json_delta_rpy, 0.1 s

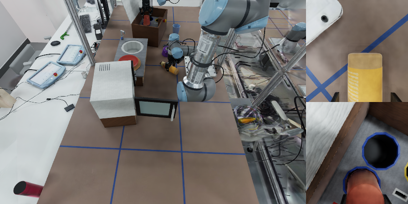R 509 -526 187, -1 1 -100, -96 -28 0, 63. L 261 58 26, 0 0 -100, 64 77 0, 87. Camera 380 1125 1014, 2 -57 -82, -100 -4 0

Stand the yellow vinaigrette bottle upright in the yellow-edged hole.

{"right": {"position": {"x": 0.2, "y": 0.0, "z": -2.6}, "grip": 0.27}, "left": {"grip": 0.54}}
